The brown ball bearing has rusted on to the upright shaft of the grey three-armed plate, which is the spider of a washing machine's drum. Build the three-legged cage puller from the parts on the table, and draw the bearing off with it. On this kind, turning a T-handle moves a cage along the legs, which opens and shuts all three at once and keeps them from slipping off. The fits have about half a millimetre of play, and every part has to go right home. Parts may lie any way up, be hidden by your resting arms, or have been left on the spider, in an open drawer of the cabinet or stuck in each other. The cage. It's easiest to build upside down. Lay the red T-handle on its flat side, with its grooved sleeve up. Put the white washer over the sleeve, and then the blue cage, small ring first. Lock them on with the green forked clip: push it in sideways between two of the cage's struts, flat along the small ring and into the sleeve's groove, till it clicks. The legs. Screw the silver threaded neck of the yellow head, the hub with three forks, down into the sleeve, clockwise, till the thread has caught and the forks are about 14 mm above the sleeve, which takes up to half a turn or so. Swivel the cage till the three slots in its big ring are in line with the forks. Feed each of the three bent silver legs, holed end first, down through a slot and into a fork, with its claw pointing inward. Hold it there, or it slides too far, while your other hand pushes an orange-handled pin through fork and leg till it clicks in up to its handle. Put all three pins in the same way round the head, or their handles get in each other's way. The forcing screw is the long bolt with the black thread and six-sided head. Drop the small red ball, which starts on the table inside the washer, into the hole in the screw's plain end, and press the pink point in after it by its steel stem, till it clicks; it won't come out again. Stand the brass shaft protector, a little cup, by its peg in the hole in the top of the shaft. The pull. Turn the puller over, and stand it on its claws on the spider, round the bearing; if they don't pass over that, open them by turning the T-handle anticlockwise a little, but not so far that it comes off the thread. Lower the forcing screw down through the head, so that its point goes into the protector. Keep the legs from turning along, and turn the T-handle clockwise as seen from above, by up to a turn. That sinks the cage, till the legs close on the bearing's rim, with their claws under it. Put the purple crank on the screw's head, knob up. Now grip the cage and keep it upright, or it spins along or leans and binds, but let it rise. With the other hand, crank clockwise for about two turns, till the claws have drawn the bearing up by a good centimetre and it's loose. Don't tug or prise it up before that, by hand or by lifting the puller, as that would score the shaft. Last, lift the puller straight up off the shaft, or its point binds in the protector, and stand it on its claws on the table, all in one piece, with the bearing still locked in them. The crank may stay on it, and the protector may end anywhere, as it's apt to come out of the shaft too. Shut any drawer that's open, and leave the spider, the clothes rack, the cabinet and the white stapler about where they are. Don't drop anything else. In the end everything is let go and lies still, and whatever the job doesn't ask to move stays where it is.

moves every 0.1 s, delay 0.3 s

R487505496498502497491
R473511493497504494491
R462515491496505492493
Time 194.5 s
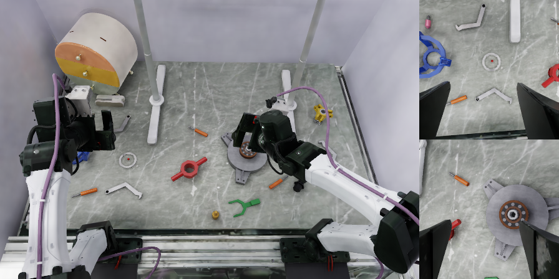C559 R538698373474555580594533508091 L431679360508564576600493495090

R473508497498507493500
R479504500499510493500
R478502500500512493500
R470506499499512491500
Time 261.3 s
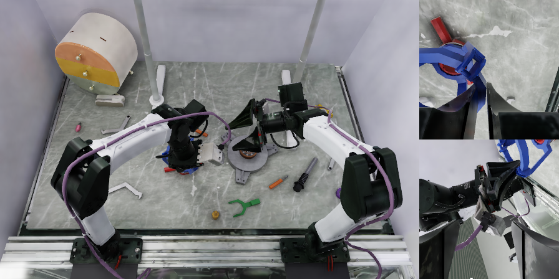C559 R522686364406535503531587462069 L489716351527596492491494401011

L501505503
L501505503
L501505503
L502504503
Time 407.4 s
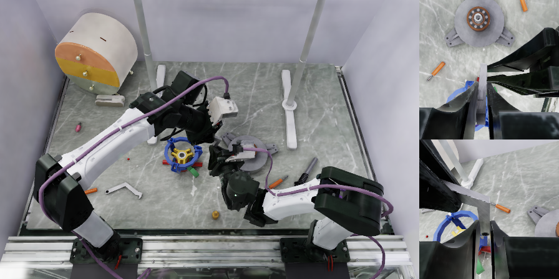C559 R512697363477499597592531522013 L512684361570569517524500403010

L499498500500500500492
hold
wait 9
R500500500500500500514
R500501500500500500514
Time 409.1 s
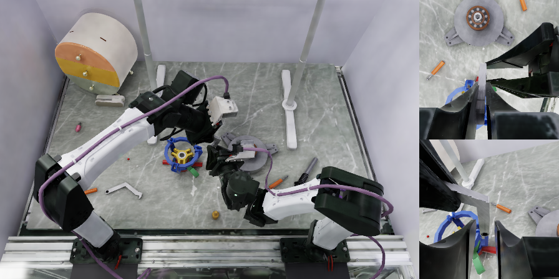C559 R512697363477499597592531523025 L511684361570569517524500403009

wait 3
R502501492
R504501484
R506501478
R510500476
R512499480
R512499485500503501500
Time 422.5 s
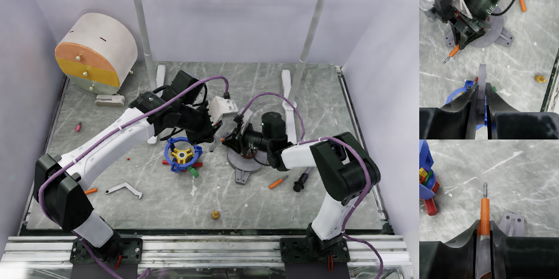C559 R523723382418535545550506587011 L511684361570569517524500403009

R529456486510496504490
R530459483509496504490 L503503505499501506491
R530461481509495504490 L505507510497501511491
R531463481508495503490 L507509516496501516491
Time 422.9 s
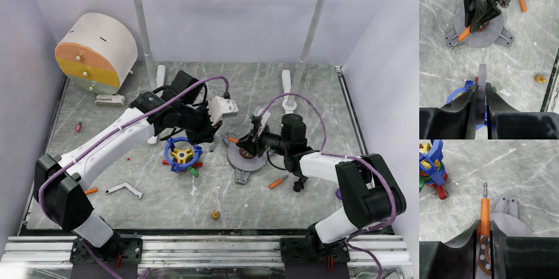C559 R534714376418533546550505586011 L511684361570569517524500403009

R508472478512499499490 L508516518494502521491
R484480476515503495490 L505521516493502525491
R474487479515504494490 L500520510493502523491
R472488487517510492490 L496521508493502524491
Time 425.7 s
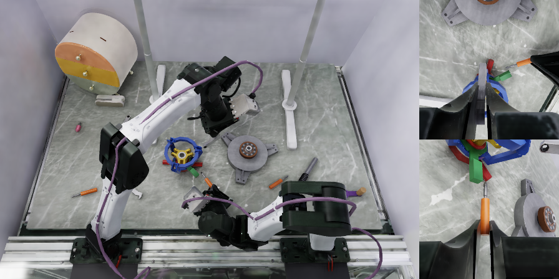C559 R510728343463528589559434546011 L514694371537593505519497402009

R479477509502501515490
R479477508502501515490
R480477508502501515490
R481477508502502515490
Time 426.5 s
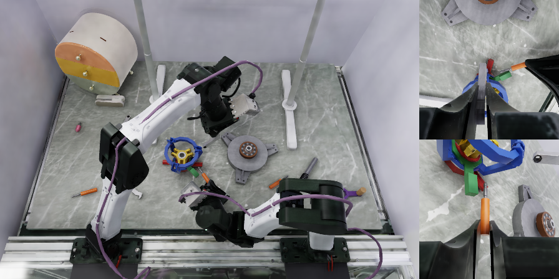C559 R507725346464525590564436543011 L514694371537593505519497402009

R498496501
R499498500
hold
hold
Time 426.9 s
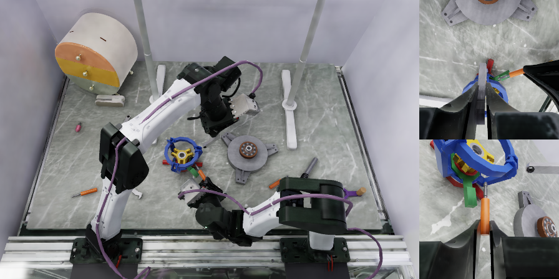C559 R505722346463522590568440543011 L514694371537593505519497402009

hold
L499503500
L497504500500500501491
L495506500
L495504501501501501491
L496502502
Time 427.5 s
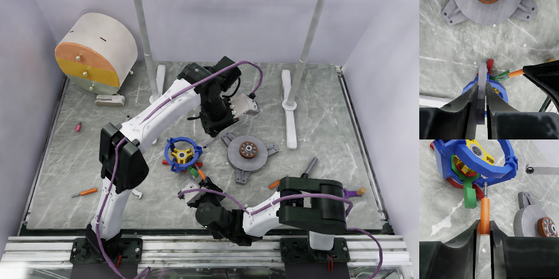C559 R505722347463522590568441543012 L514695371537593504519497402009

L496500503504501500491
L495499501503501500491
L495499500
L495499500
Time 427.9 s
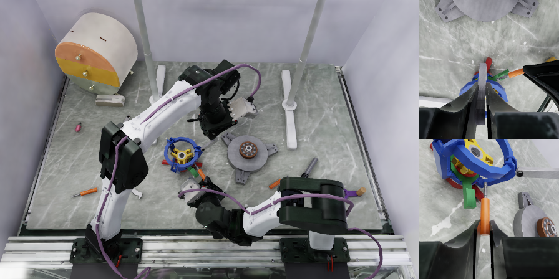C559 R505722347463521590569441543012 L513698371535593503520496402009

L495499499
L494499498
L494500497
L494500498
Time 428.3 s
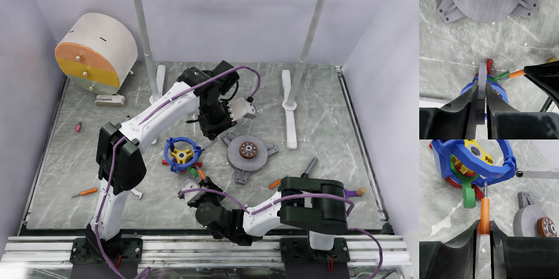C559 R505722347463522590568441543012 L513698371536593504519497402009

L493501499
L493501500
L493501500
L492501501
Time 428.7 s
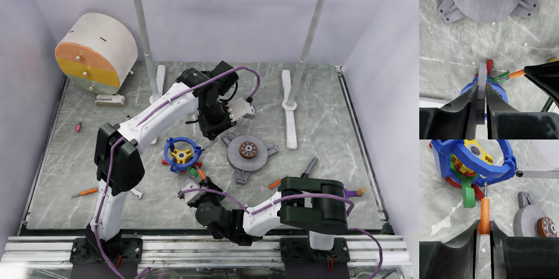C559 R505722347463522590568441543012 L512698371537593505519497402009

L492502501
L491503501
L491503499
L492502499
L493500498
L493501498
L492503498
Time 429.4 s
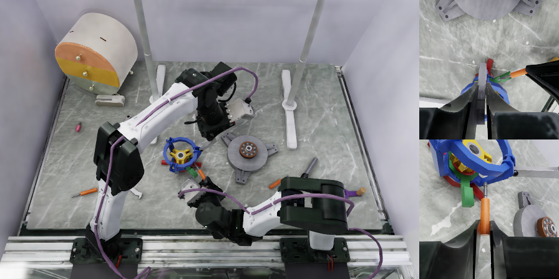C559 R505722347463522590568441543012 L511699371536593504519496402009

L491504498
L491506498
L491505499500500503491
L492505499500500503491
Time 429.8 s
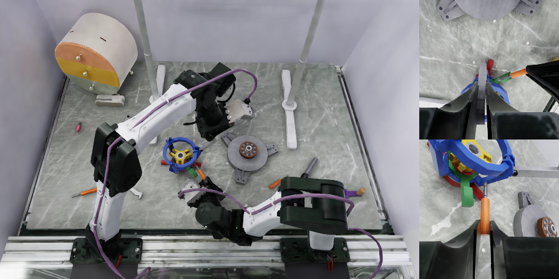C559 R505722347463522590568441543012 L511699371537593505519498402009

L491504499499500504491
L492504499499500504491
L492503499500500503491
L492503498500500503491
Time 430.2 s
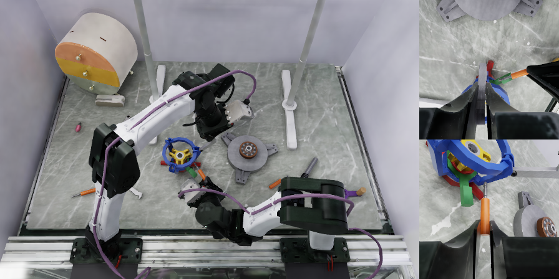C559 R505722347463522590568441543012 L511700370538592505519498402009

L493503498500500503491
L494502498
L495502498
L495502498
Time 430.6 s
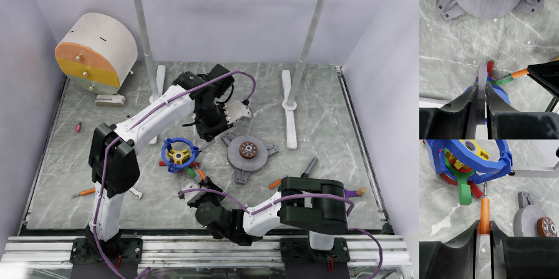C559 R505722347463522590568441543012 L510700370537593505519498402009

L496502498
L497502498
L497502499
L498501499
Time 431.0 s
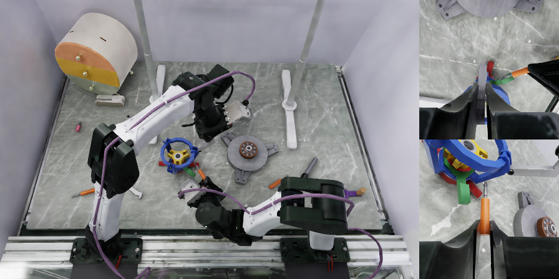C559 R505722347463522590568441543012 L510700370537593506519499402009

L498501499
hold
hold
hold
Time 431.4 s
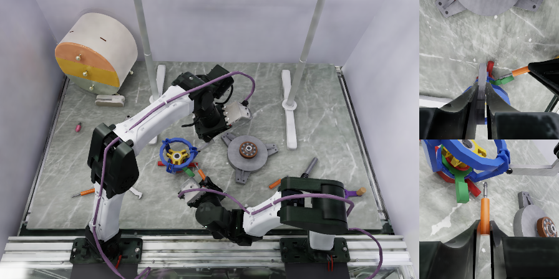C559 R505722347463522590568441543012 L509700370536593506519499402009

L504499501
L507497503501501497491
L508497503501501497491
L508497503501501497491
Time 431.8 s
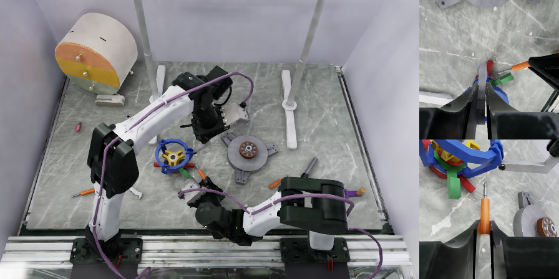C559 R505722347463522590568441543012 L507701369532594504520498402009

L508497503501501497491
L508497503501501497491
L508497503501501497491
L507498503501501497491
L506500502
L505502501
L504502501
L503501502
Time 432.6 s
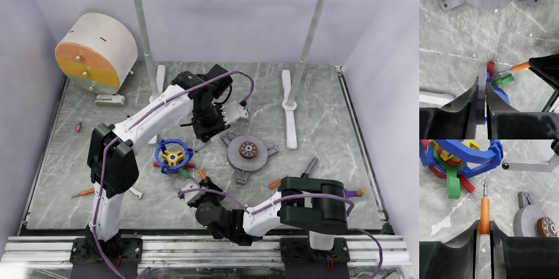C559 R505722347463522590568441543012 L507700370534594505519498402009

L501501502
hold
hold
hold
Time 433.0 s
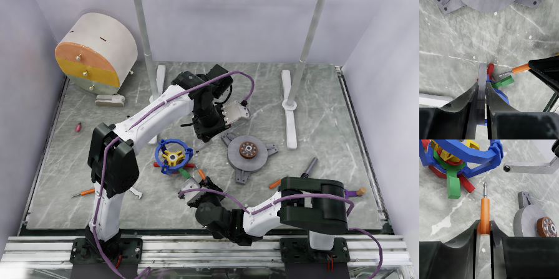C559 R505722347463522590568441543012 L508700370535594505519498402009

hold
L499501499
L497497499498498500491
L494492499497497500491
L492488499496495499491
L489484500494493499491
L485486500490490498491
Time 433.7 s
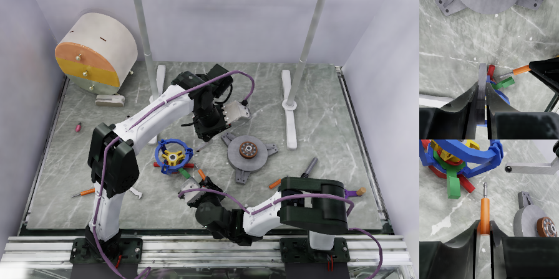C559 R505722347463522590568441543012 L509700371536593505519498402009

L484490499487488499491
L485496497486489499491
L487499495486490500491
L488498493487491500491
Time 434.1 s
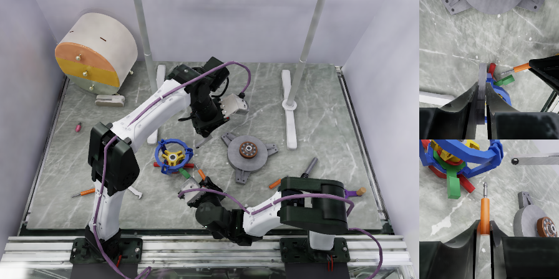C559 R505722347463522590568441543012 L507696373538592505523495403009

L489497493488491499491
L490497492491493499491
L491499492493495500491
L494499492495497501491
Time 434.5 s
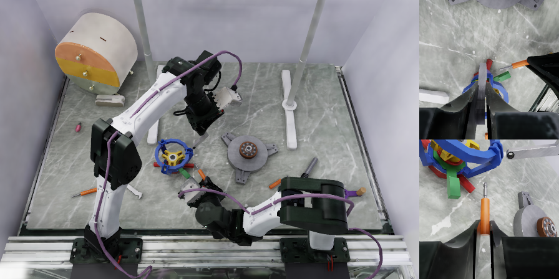C559 R505722347463522590568441543012 L504697374539592498531485406009

L495499491495497501491
L495499491495497501491
L495500491495497501491
L494500491496497501491
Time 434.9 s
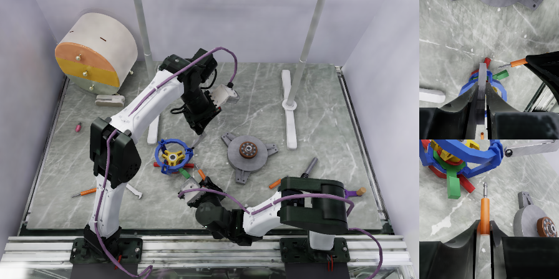C559 R505722347463522590568441543012 L503697375540591497533483407009

L494500491496497501491
L494499492496498501491
L494497494498498502491
L493497495
L494497496
L495497497
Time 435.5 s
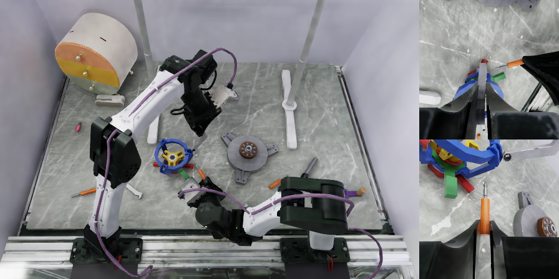C559 R505722347463522590568441543012 L503697373541591495535480408009

L495497498
L496497500
L498497502
L499498503
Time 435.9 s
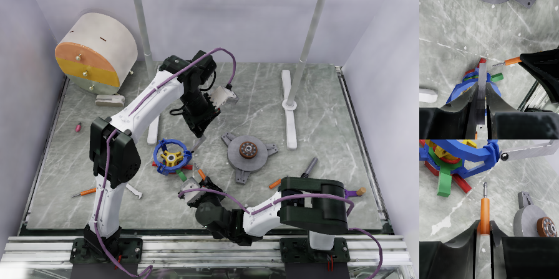C559 R505722347463522590568441543012 L502697372540591493536478409009

L500498503
L501498503
L501499503
L502499503
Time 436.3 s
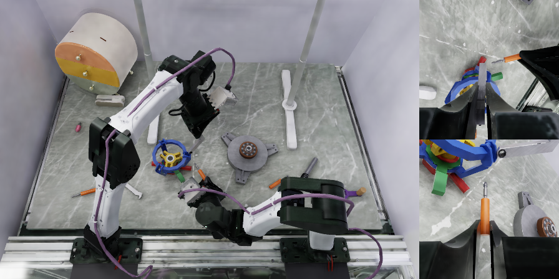C559 R505722347463522590568441543012 L501697372539592493536478409009

L502499503
L502499502
L502499502
L502499502
L502499502
L502499502
L504498502501501500491
L506497501501502501491
L507497499500504500491
L507499495499506500491
L505506491497508501491
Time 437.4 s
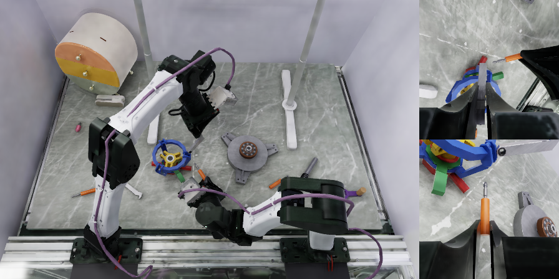C559 R505722347463522590568441543012 L501696372539592495537480409009

L505508489496510500491
L506507488496511499491
L507507486496512498491
L508507484495512498491
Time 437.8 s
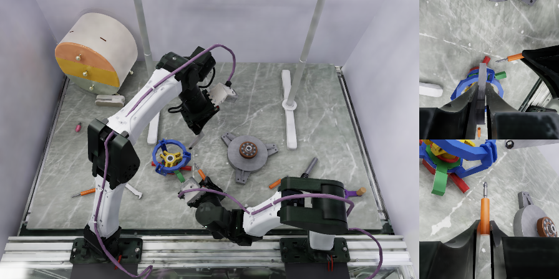C559 R505722347463522590568441543012 L501694373539592497534482408009

L509507482494513497491
L507508483494511498491
L506509484494508498491
L506509485494506499491
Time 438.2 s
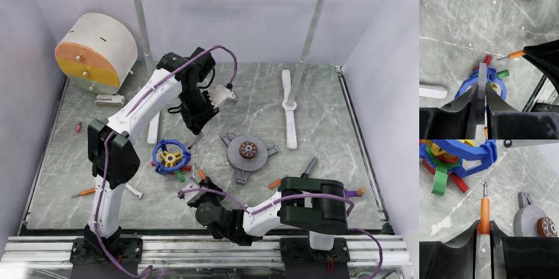C559 R505722347463522590568441543012 L501694373539592495527483405009

L506507486495505498491
L508503488496504498491
L508502489496504498491
L508502490496504498491
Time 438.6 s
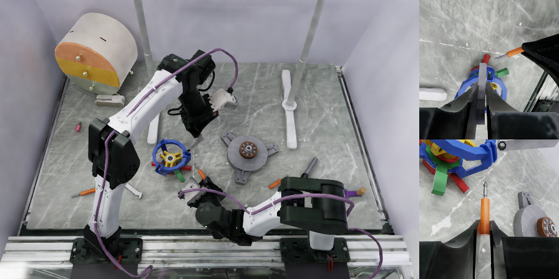C559 R505722347463522590568441543012 L500696371539592491523481404009

L507501490496503498491
L507501490496503498491
L505502492497502499491
L502502495
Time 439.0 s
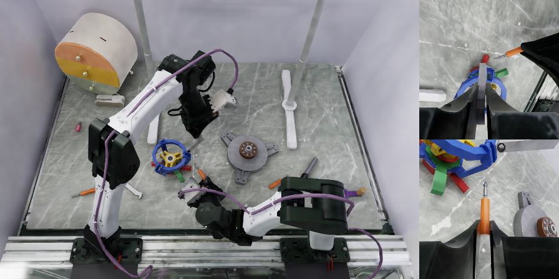C559 R505722347463522590568441543012 L501696371539591490521481404009

L500503498
L499503499
L498503500
L498502500
